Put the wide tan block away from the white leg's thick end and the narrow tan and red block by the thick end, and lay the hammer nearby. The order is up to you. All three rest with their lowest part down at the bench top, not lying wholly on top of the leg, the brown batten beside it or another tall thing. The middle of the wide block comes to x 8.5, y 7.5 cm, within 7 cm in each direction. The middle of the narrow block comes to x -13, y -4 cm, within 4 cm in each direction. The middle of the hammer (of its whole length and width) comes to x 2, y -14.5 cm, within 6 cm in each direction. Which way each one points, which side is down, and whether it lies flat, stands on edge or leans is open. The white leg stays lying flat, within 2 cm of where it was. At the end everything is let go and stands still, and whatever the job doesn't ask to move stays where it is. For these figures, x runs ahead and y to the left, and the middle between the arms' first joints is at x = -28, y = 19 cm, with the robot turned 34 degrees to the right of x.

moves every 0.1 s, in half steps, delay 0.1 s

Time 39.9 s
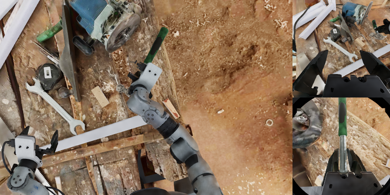C586 R499786297507579561579533448019e529751236 L422757251515556581599495486082e435754186

R511520500
R510526499501504499490
R510528496
R510526493
R509526492
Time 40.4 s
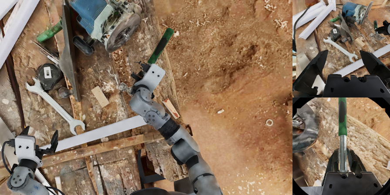C586 R500788298507578563578535448019e530752236 L422757251515556581599495486082e435754186

R507528493
R507532493
R509530492
R509522492496502496514
R510514490496502496508
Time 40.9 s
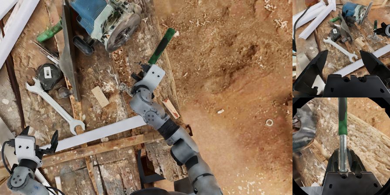C586 R500791298507577563577536448020e529753235 L422757251515556581599495486082e435754186

R509514489496500496505
R507516487496500496500
R510520488494500494500
R510520488494500494500
R510522488494500494500
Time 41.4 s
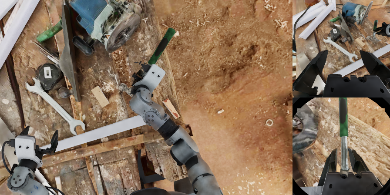C586 R500791298507577563577536447027e529753235 L422757251515556581599495486082e435754186

R507516490496500496500
R503510494
R502506496
R502506496
R501504499
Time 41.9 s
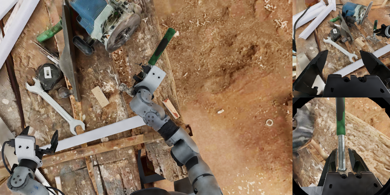C586 R501792297508578562578534447027e530753235 L422757251515556581599495486082e435754186

R501504499
hold
hold
hold
R503480492
R506462483
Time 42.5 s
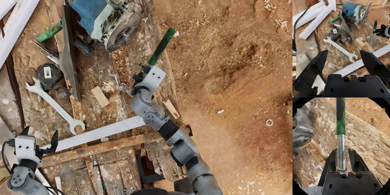C586 R501792296509578562578533447027e530754234 L422757251515556581599495486082e435754186

R508436476
R508420473
R506418475
R509426478
R505454487
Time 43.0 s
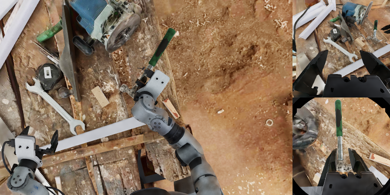C586 R504778291510578562578532446027e533755234 L422757251515556581599495486082e435754186

R502478496
R500492500
R501492504e507498504
R501494504e510496507
R496494501
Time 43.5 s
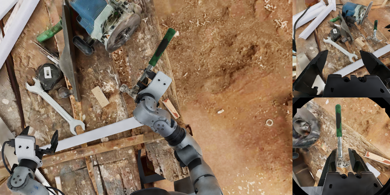C586 R505776290511578562578532446027e533756233 L422757251515556581599495486082e435754186

R492494500
R501494504e507496504
R507498504e514496509
R497500497
R493500496
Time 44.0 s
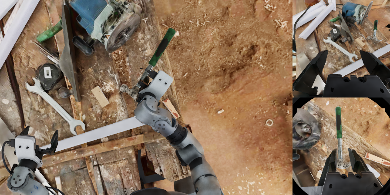C586 R504775290508578562578534447027e533755234 L422757251515556581599495486082e435754186

Re507498504
R508500503e514496509
Re514496509
Re513496507
Re511496509
Re511494509
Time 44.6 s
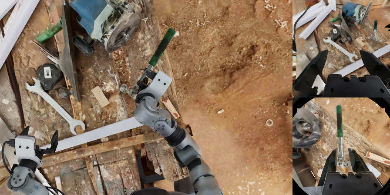C586 R504775290509578562578534447027e532756233 L422757251515556581599495486082e435754186

Re512494510
Re512494510
Re512494510
Re512494510
Re512494510
